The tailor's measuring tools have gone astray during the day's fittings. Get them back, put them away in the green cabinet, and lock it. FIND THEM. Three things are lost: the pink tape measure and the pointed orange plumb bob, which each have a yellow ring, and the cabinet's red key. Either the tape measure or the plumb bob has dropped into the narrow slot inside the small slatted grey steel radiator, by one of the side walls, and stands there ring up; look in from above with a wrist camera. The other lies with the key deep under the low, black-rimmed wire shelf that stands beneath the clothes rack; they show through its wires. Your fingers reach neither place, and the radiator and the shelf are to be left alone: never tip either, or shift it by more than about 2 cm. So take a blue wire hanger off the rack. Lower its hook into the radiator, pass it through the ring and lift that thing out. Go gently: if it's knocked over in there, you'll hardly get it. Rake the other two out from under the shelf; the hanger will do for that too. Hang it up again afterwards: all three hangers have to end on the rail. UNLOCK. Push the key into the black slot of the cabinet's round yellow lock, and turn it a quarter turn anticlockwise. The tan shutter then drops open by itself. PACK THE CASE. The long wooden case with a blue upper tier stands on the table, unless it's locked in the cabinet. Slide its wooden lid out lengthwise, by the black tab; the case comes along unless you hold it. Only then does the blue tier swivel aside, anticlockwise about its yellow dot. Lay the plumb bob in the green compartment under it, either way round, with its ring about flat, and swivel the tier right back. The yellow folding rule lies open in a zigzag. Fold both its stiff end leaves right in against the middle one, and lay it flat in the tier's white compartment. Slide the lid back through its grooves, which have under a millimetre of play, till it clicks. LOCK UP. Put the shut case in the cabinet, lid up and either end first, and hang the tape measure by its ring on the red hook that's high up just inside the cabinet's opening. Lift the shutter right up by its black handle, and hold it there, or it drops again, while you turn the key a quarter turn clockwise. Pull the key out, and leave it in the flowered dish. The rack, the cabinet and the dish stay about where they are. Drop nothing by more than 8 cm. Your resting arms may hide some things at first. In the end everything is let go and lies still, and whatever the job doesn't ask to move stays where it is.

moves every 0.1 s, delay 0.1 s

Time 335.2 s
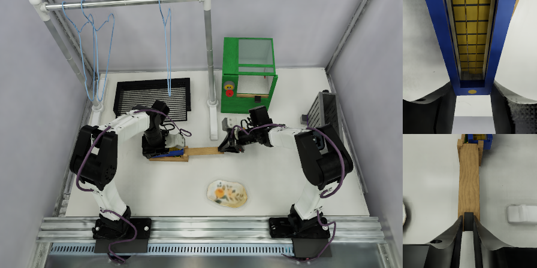C560 R506731364408539498498501600012 L440738368498600497506497400044

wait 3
L500500498500501500490
L500500496499502500490
L500500495500504500490
L500500493499504500490
L500500491499505500490
L500500490499506501490
L500500488499507501490
L500500487498507501490
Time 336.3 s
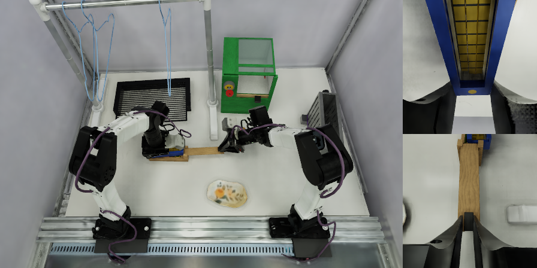C560 R506731364408539498498501600012 L440738368498600498505499400044

L499500488497505501490
L499500489497504501490
L499500489497504501490
L499500489497504501490
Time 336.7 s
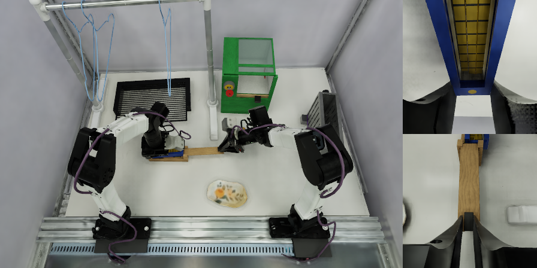C560 R506731364408539498498501600012 L440738367498600500502500400044

L499500489497503501490
L499500490497503501490
L500500491497502500490
L500500493497501500490
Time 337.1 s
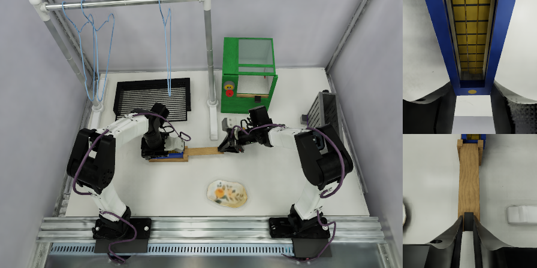C560 R506731364408539498498501600012 L440738366498600499500499400044

L500500493
L500500494
L500500496
L500500498
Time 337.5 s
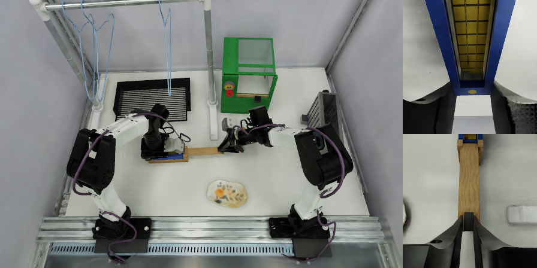C560 R506731364408539498498501600012 L440738365497600498499498400044

L500500498
L500500498
L500500498
L500500498
L500500498
L500500498
L500500498
L500500498
L500500498
R497499502 L500500498
R494499503501501500490
R491499504
R488499504
R489499505503501501490
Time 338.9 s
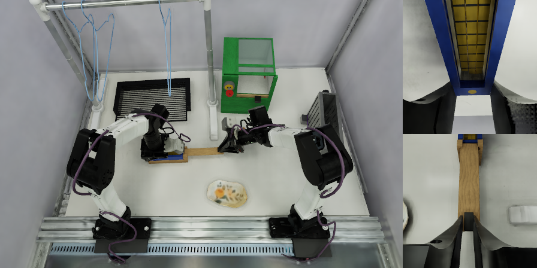C560 R506731363408539497498503600012 L439738364497600497499497400044

R488499505504501501490 L501500502
R488500505504500500490 L501500504
R489500506504500500490 L501500504
R488500505504500500490 L501500504
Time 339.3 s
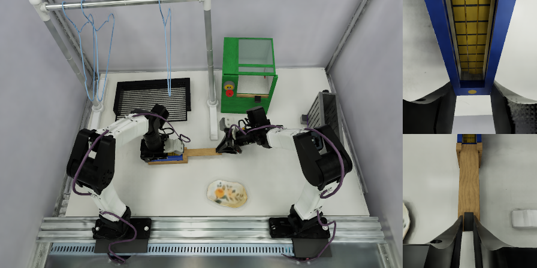C560 R504731363408539497498504600012 L439738363497600495499495400044

R487501505503500500490 L502500504
R488501505504499500490 L502500504
R490501505504499500490 L501500504
R492501505503500500490 L501500504
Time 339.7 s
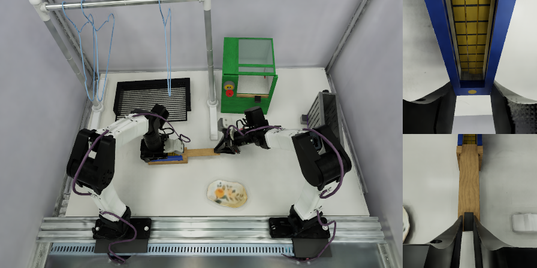C560 R502731362408539497498504600012 L439738363497600495499495400044

R492501505503500500490 L501500504
R492501505503500500490 L501500504
R493501505504500500490 L501500504
R494501505503500500490 L501500504
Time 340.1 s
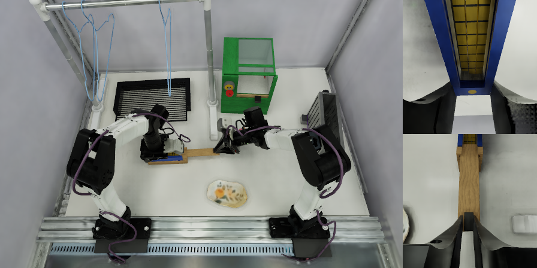C560 R502731362408539497498504600012 L439738363497600495499495400044

R497501505 L502500504
R499500505 L502500504
R500500504 L501500504
R501500504 L501500504
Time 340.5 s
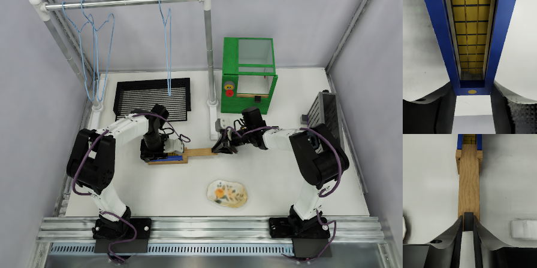C560 R500731363408538497497502600012 L439738363497600495499495400044

R501500504 L501500504
R501500504 L502500503
R501500503 L501500503
R502500503 L501500503
R502500502
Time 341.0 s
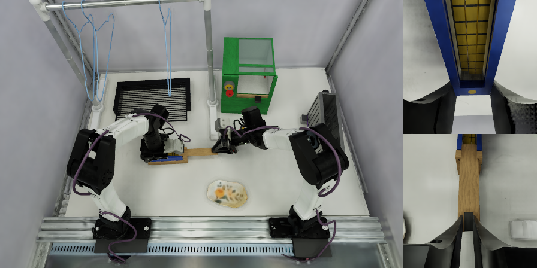C560 R500731363408538496497502600012 L439738363497600495500495400044

R502500502
R502500502
R502500502
R502500502
R501500502
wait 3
R499499501
R497499502
R496498503501501500490 L500500502501499500490
R495498506
R487497507502502500490 L501500502
R480497507503503501490
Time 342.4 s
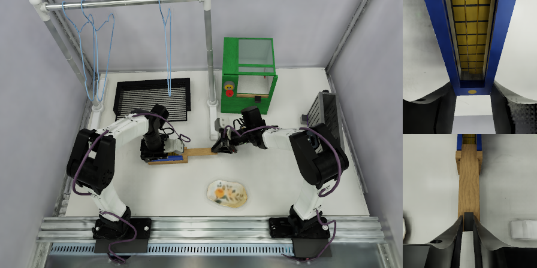C560 R500731363408539497498502600012 L439738364497600496500496400044

R475497505502502501490 L501500499
R473498504 L501500497
R471498503 L502500496
R472498503 L503500496
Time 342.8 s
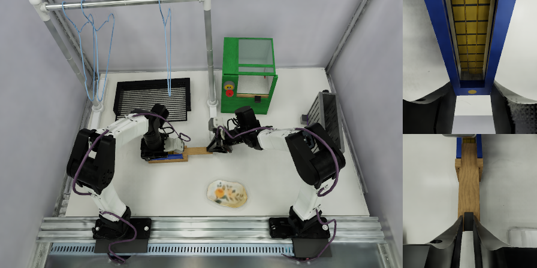C560 R495731364409541499500502600012 L439738365497600498501498400044

R473498503 L503500496
R473498503 L503500495
R473498502 L504500495
R472498501 L504500495
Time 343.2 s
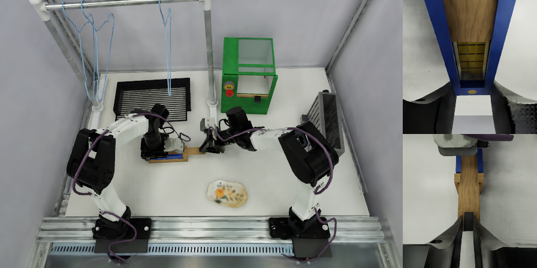C560 R488731364409541499500501600012 L439738365497600498501498400044

R472498500500500503490 L504500496
R473498500 L505500496
R481498501 L504500497
R483498501500499502490 L503500498
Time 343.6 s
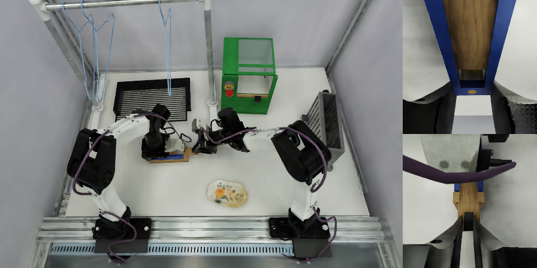C560 R481731364409541499499502600012 L440738365497600498500498400044

R485498501 L502500498
R486498501 L501500498
R487498500 L501500498
R487498499 L502500498
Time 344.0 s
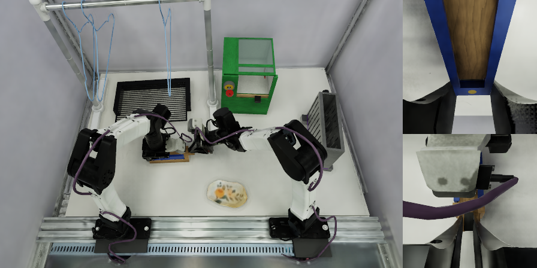C560 R477731364409541498499502600012 L440738365497600498500498400044

R487498499 L502500498
R485498498 L502500499
R485499498501498503490 L502500498
R485499498501498503490 L502500498
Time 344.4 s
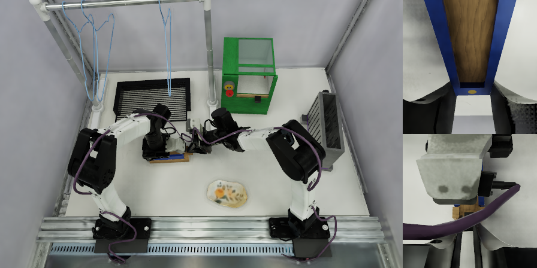C560 R476731364409541498499502600012 L441738365497600498501498400044

R486499498501498503490 L502500499
R489498498501498503490 L502500499
R489498498501498503490 L502500499
R489499498501498503490 L502500499
R489498498501498503490 L502500499
R489499498501498503490
R489499498501498503490
R489498498501498503490
R489499498501498503490
R489499498501498503490
R489498498501498503490
R489499498501498503490
R489499498501498503490
R494498498501498503490 L500500499
R498498498501498503490
R498499498501498503508
R499499499501498502500
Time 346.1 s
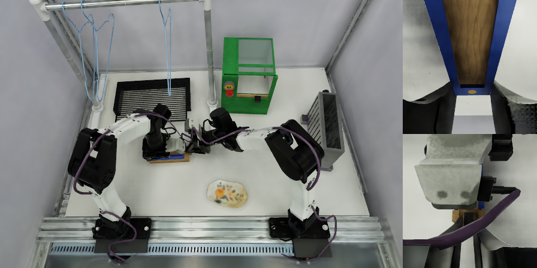C560 R475731364409541498499502600012 L441738365497600498501498400044

R499500499501498502514
R499500498500498502506
R503498496500497502505
R507496495500497502500
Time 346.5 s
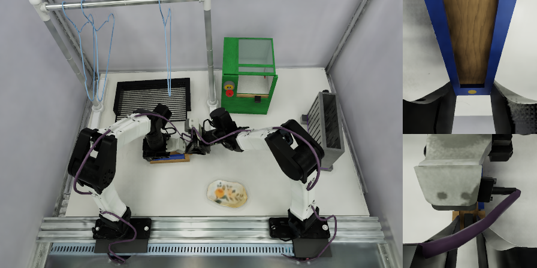C560 R475731364409541498499502600019 L441738365497600498501498400044

R512493495501496503511
R517490495502496503510
R521489497503496505530 L498500500500500500525
R524489499505497507529 L496500500500500501525
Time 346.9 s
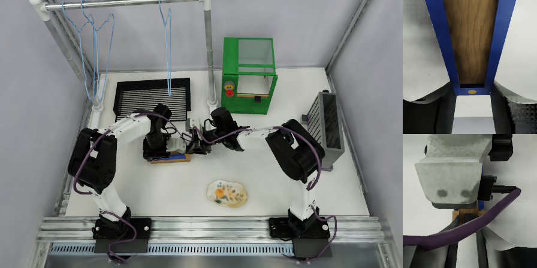C560 R476730364409540497498502600024 L442738364498600497501497400044

R522492500505498509533 L495485500500500502524
R513496493504495510514 L488469505503500506500
R505497487503493510510 L486462509504499508500
R501497485502493510500 L495458504508499505500
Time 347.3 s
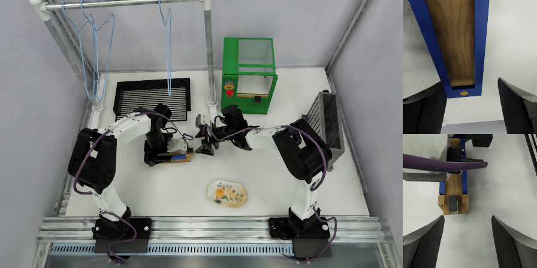C560 R483730369407537504503498600062 L444737361504600491500491400068

R501502485500494510500 L503458494509498503500
R501506484498494508500 L504464490509497502500
R502510484497494507505 L510470487510495500500
R503513483496494506505 L513478486510493499500
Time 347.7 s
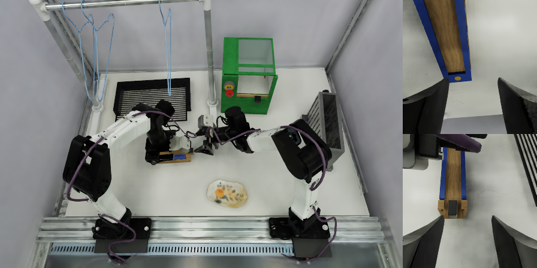C560 R482727369404529504502492600062 L450726358508599492497493400068

R504516481495494506500 L518483483510492497500
R504514481494494504500 L510489488509492499500
R503513481495494504500 L512494490509491498490
R502512482495494505500 L517497493510490497490
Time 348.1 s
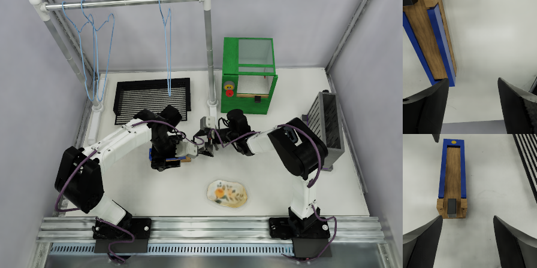C560 R482729369403525504502491600066 L458722349515599494496494400067

R502515482495494505500 L524499490510490495493
R503516482494494503500 L519497497511491495500
R505518481493494502500 L521498502512490493484
R505517480493494502500 L524501503512489492483
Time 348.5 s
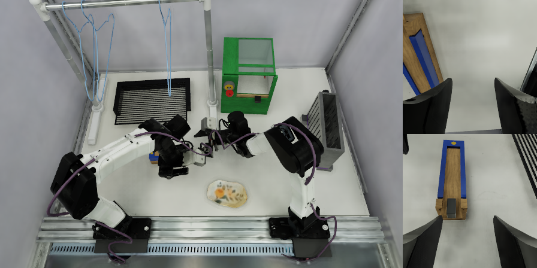C560 R481730370403522504502492600066 L466722341521598493498494400056

R506522479492494502500 L532504500512490491488
R506522478492495501500 L526502504511491493500
R506521478492495501506 L529502508511490492482
R506519478493495501506 L531503509511489490482
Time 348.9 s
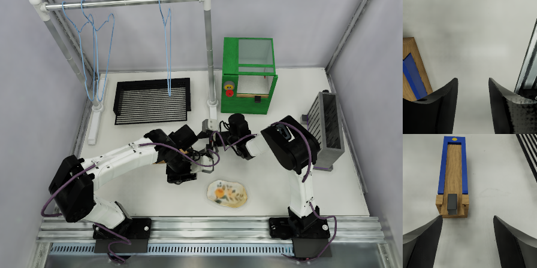C560 R481733369402521504502494600067 L474724335528596494499494400040

R506520478492494502500 L537506505511489489487
R507520478492494501500 L530505507510491491500
R506516479493494501500 L532504510510490490484
R506511480494494501500 L535506511510489489484
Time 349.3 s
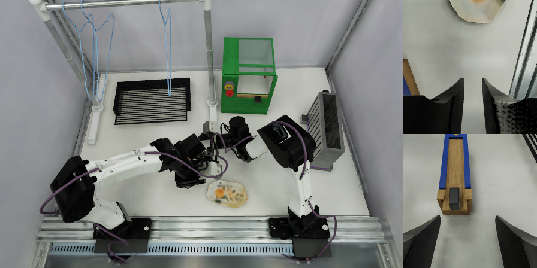C560 R482736368402520503503497600072 L483726329535593494500494400022

R505508481495494501500 L538510508509489489489
R505510480495494500500 L533510508509490492500
R505511480494495499500 L530509512508489492492
R504510483495495499500 L527506515509489492492
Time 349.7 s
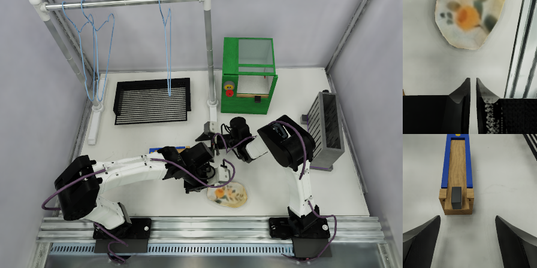C560 R482737367402519502501497600072 L492729325542590494500493400005

R503507489497497500500 L524506515509489492500
R501503495 L522506515509490493500
R500501497 L520505516509490494500
L517503518509490495500
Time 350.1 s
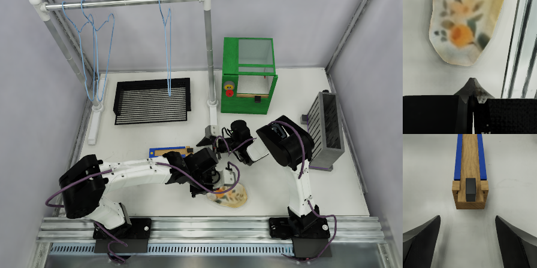C560 R483739363402519498498501600072 L497731322547588494502492400000

R500498501 L515503519509490495500
R500499502 L514502519509491495500
L513503519509491495500
L513503519509491496500
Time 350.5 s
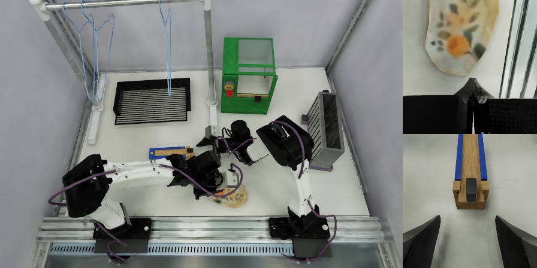C560 R483739363402519498498501600072 L500731321549587494503491400000

L511503519509491496500
L509501520509491497500
L507500522509491497500
L506500523509491497500
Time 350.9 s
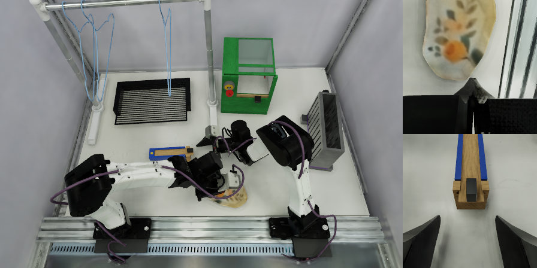C560 R483739363402519498498501600072 L502732320550586494503491400000

L505500523509491498500
L505500522509491498500
L504500521509492498500
L503500519509493499500
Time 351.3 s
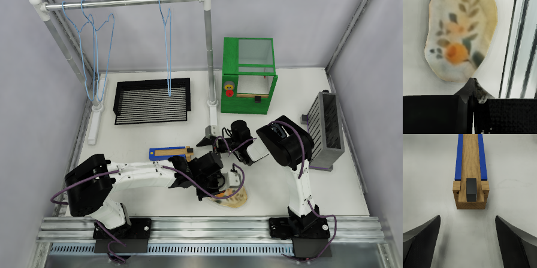C560 R483739363402519498498501600072 L503732321552585495505492400000

L501500516508494500500
L500499513506496500500
L499500508504497501500
L498500504
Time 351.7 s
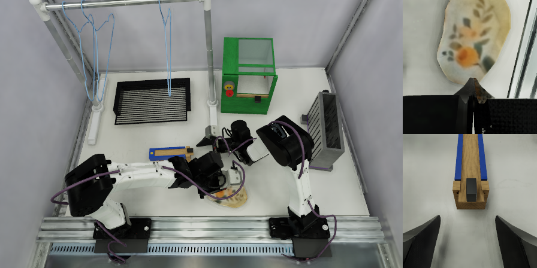C560 R483739363402519498498501600072 L504732325553585503509498400000

L498501502
hold
L499500499
L499500498
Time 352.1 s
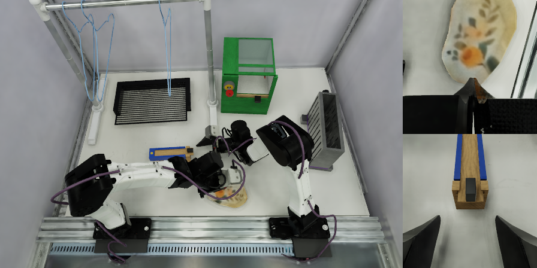C560 R483739363402519498498501600072 L504732326553585505511500401000

L499500498
L499500498
L499500498
L499500498
L499500498
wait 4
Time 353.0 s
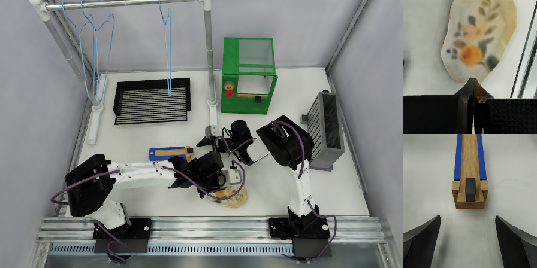C560 R483739363402519498498501600072 L503732326552585505511499401000

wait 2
L503509500
L504519502
L505524502
L504526502
L505518503501500497500
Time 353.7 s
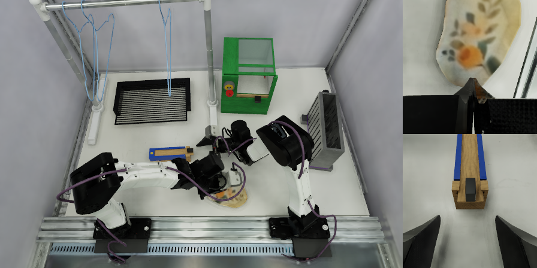C560 R483739363402519498498501600072 L503737325550586504510498401000

L507512504502500496500
L506507504502500496500
L504504504501500497500
L497503502
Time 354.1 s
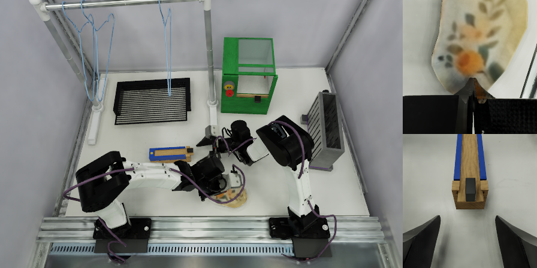C560 R483739363402519498498501600072 L504741325551586504510498401000

L491502501
L486503500
L480503499
L476503498
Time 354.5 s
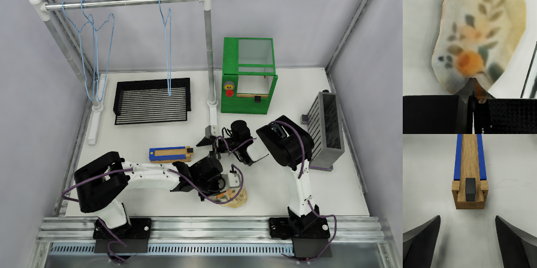C560 R483739363402519498498501600072 L503741325554584504510498401000

L474503498
L474503498
L474503498
L473503497
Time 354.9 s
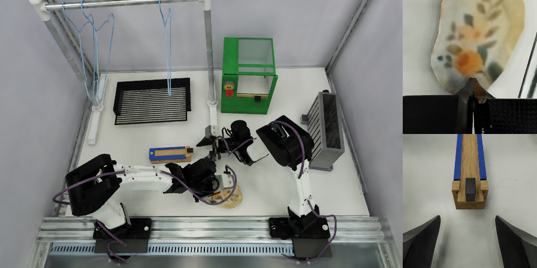C560 R483739363402519498498501600072 L499741324554584504511498401000

L473503497
L473503497
L474503497
L479503498
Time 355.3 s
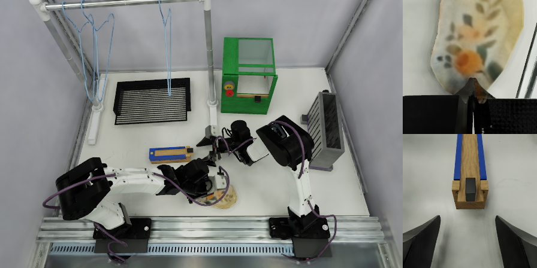C560 R483739363402519498498501600072 L493741324554584504511498401000

L484503498
L489503499
L490503499
L492494500
